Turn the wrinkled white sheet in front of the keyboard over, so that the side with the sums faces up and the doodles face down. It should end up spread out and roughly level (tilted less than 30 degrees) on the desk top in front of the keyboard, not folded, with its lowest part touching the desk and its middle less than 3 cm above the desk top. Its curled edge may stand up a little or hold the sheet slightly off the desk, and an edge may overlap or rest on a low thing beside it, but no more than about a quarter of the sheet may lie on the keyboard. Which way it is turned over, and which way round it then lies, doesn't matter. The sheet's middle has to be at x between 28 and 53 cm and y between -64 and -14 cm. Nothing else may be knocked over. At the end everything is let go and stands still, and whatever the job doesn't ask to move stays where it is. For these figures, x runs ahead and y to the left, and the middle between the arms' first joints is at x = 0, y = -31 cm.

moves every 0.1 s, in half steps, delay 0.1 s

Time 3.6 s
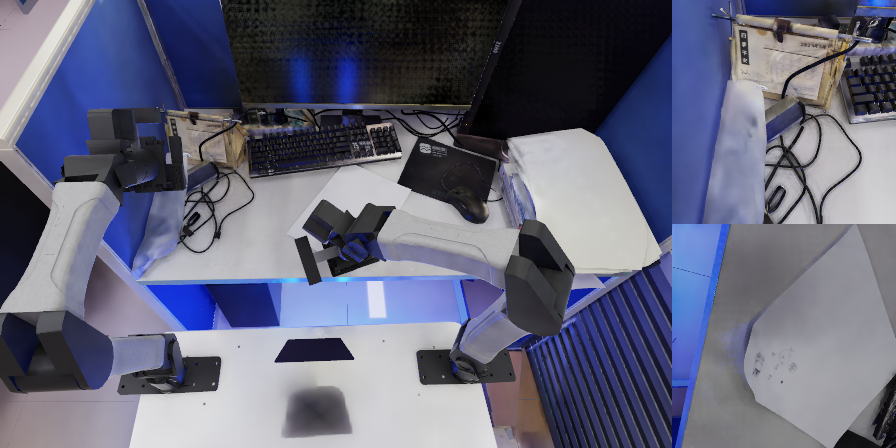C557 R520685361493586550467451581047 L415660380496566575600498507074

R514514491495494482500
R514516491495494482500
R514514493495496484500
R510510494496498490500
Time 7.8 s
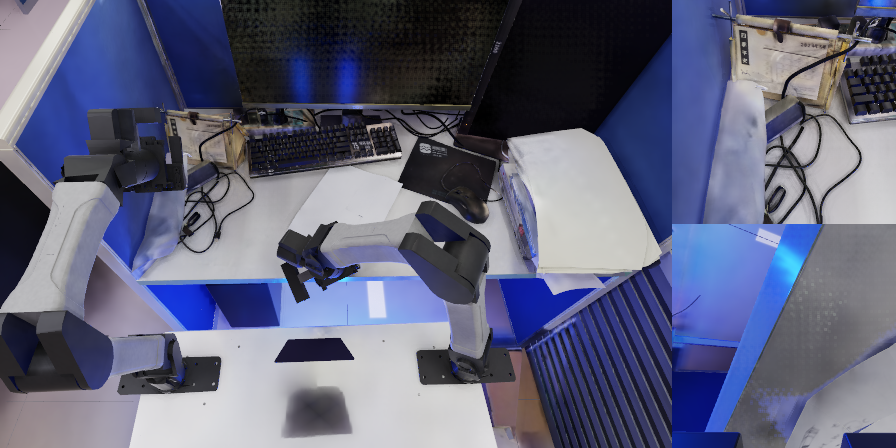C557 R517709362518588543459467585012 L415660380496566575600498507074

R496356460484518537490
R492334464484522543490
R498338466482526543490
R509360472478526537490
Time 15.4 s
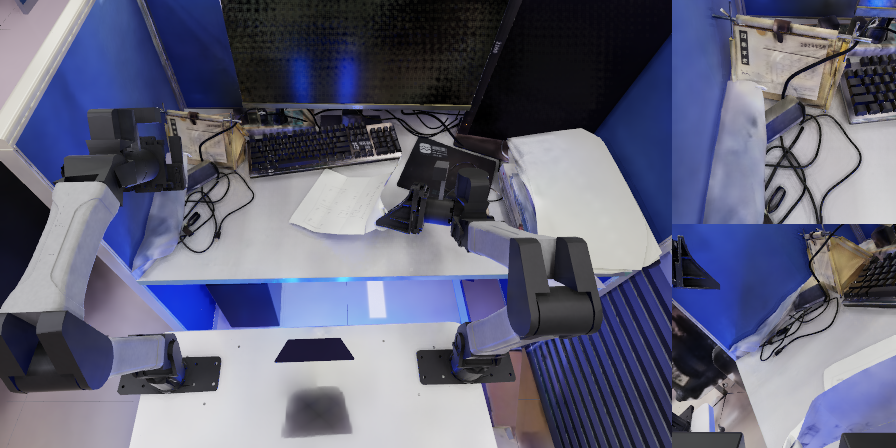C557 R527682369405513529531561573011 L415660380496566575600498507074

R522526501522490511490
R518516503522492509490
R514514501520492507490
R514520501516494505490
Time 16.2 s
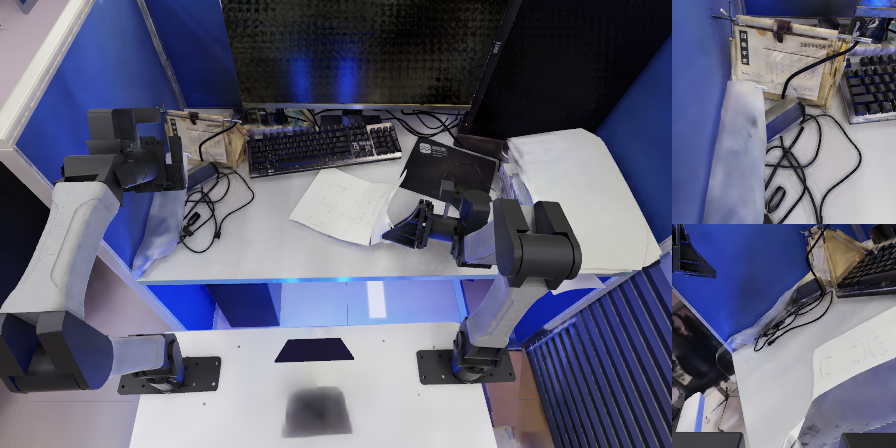C557 R531693369404507527526558577011 L415660380496566575600498507074

R510506498510496504490
R510508496508496502490
R510508496508496502490
R508504496506496502490
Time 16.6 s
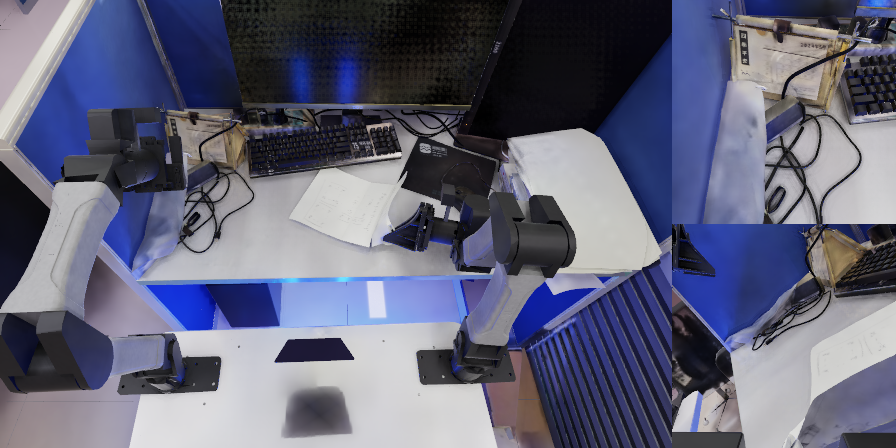C557 R532695370404505528526557578011 L415660380496566575600498507074

R506502496506494502490
R506498496506496502490
R506496496504496502490
R506498496
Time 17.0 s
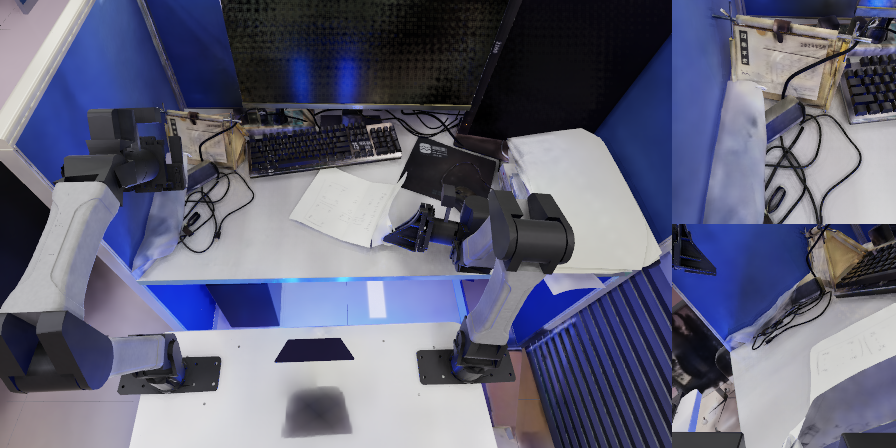C557 R532695370404505527525556579011 L415660380496566575600498507074

R506498496
R504500496
R502500496
hold
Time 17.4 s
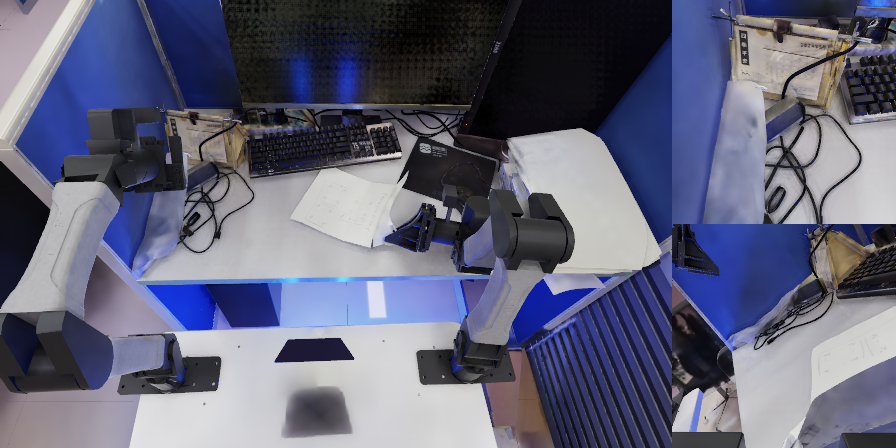C557 R533695369404504526524556579011 L415660380496566575600498507074

hold
hold
hold
hold
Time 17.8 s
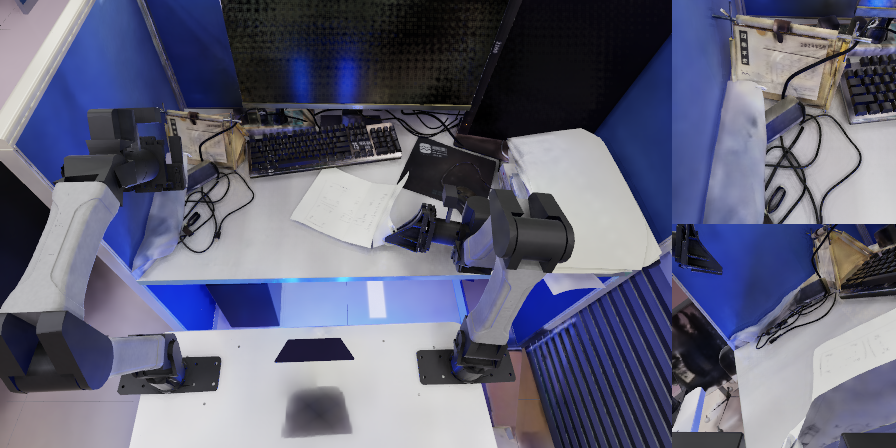C557 R533695369403503526523556580011 L415660380496566575600498507074

R500500500500500500540
R500500500500500500540
R500500500500500500540
R500500500500500500525
R500500500500500500506
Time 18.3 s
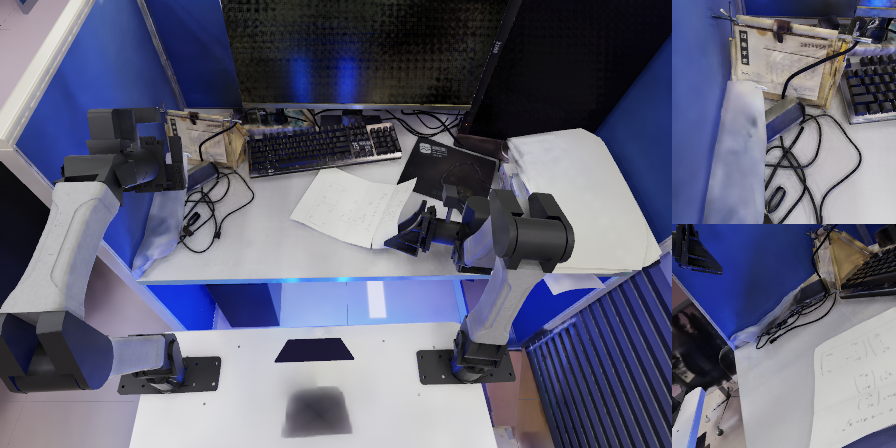C557 R533695369403503526523556580058 L415660380496566575600498507074

hold
hold
hold
hold
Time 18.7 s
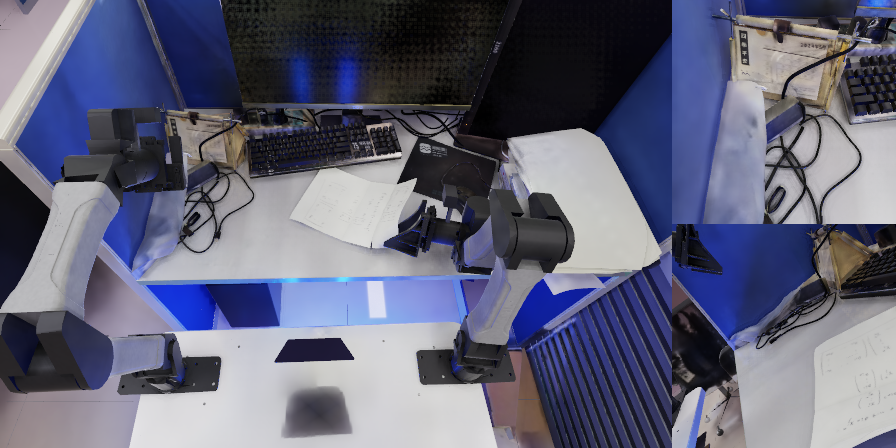C557 R533695369403503526523556580062 L415660380496566575600498507074

R520500495500508498500
R541498488500518496500
R561494481500528494500
R567484479502532492500
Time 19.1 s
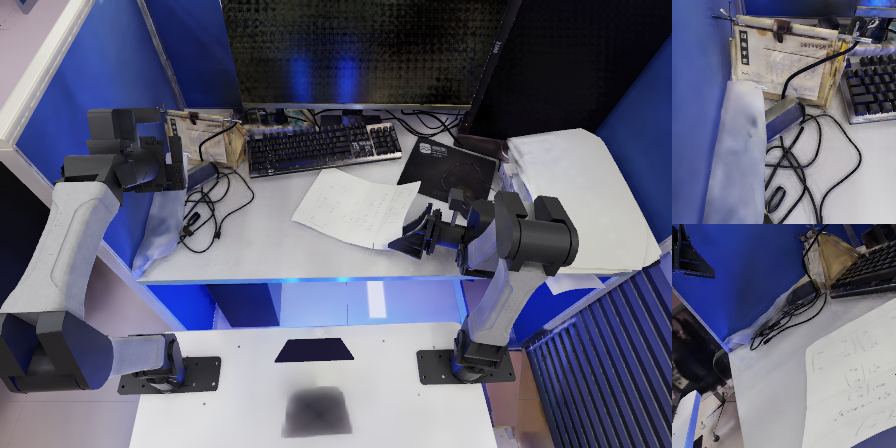C557 R539695368406505534530557576062 L415660380496566575600498507074

R563466481502530490505
R557456479499528488505
R539440478494524490500
R529432479488520491500
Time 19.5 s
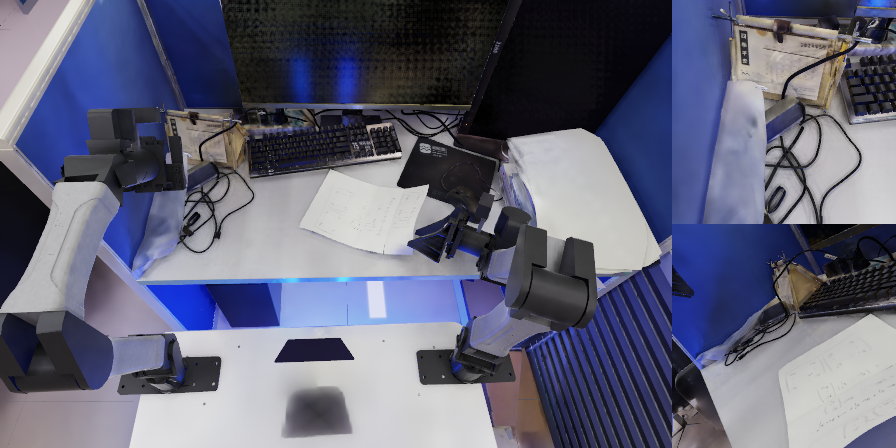C557 R549687365413507549546550574067 L415660380496566575600498507074

R515456489484514495500
R508482494484510497500
R502508494484506499500
R502510496488506497500
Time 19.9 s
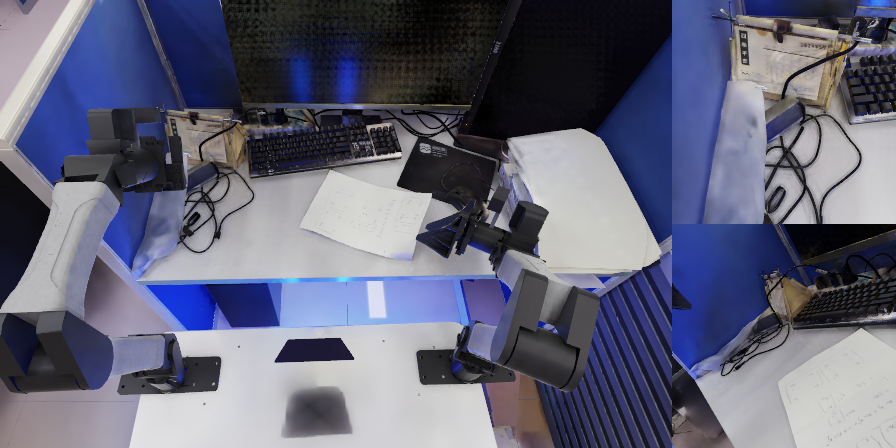C557 R550681364415509552549553570067 L415660380496566575600498507074

R504504502494506496500
R504500504498504494500
R504496506500504494500
R504492506
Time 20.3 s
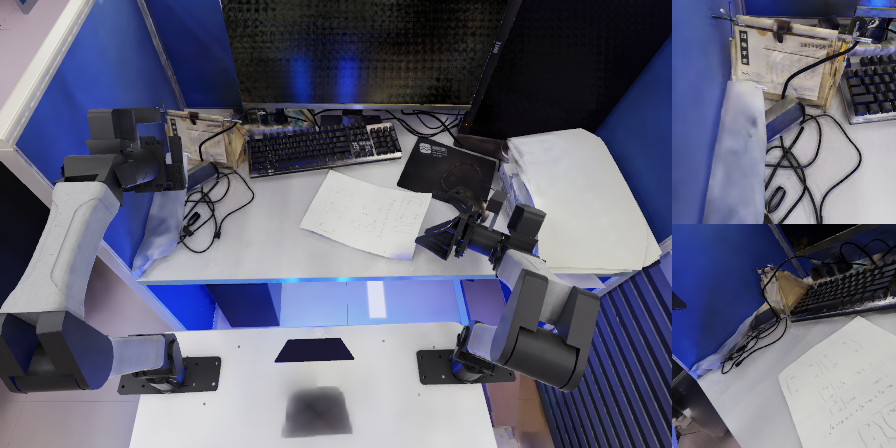C557 R551682364416512553550555567067 L415660380496566575600498507074

R502492504
R500496502
hold
hold
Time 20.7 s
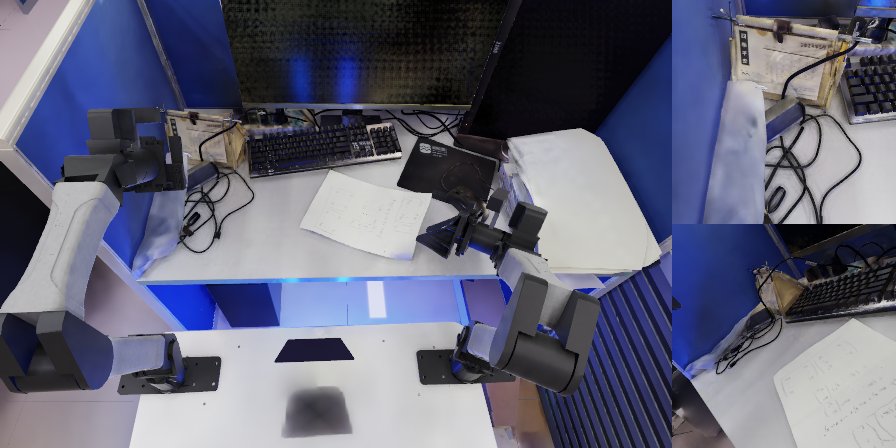C557 R551681364417513554552553567067 L415660380496566575600498507074

hold
hold
hold
hold
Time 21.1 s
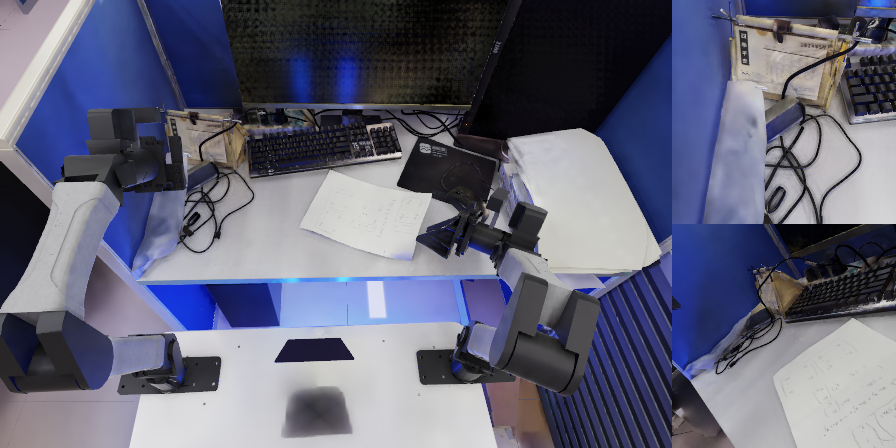C557 R551681364417513554552553567067 L415660380496566575600498507074

hold
hold
hold
hold
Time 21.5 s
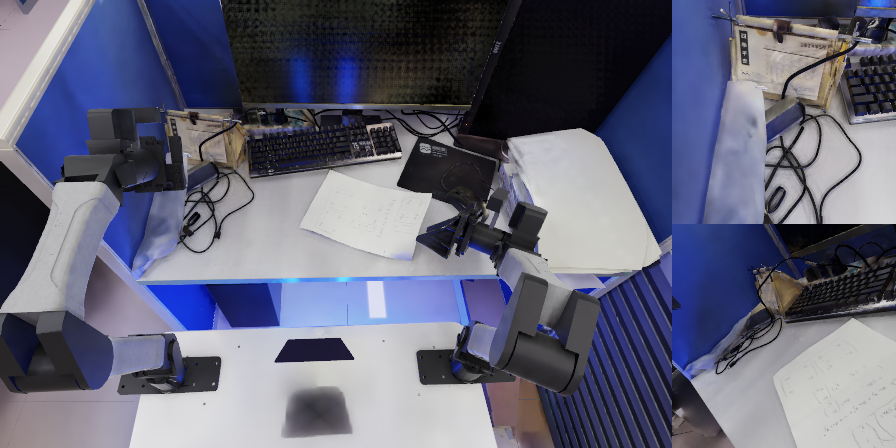C557 R551681364417513554552553567067 L415660380496566575600498507074

hold
hold
hold
hold
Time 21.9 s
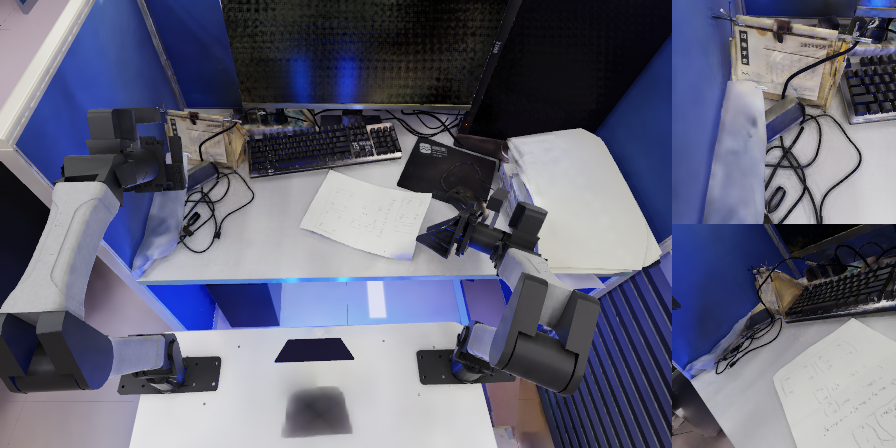C557 R551681364417513554552553567067 L415660380496566575600498507074

done
